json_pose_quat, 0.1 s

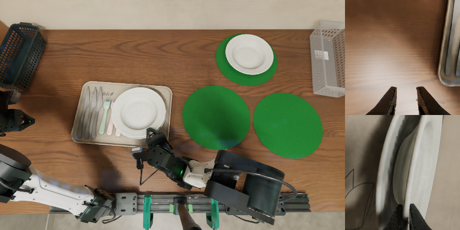R 251 113 58, 78 46 -42, 37 21 91, 7. L 269 523 122, 27 -25 -93, 0 -97 26, 22. Camera 63 34 785, 33 -1 -95, 0 -100 1
{"right": {"position": [0.251, 0.113, 0.058], "rotation": [0.264, 0.418, 0.733, 0.468], "gripper": 0.007}, "left": {"position": [0.269, 0.523, 0.122], "rotation": [0.128, 0.982, 0.019, 0.136], "gripper": 0.022}}

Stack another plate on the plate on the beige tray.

{"right": {"position": [0.251, 0.112, 0.054], "rotation": [0.266, 0.418, 0.733, 0.466], "gripper": 0.022}, "left": {"rotation": [0.128, 0.982, 0.019, 0.137], "gripper": 0.021}}
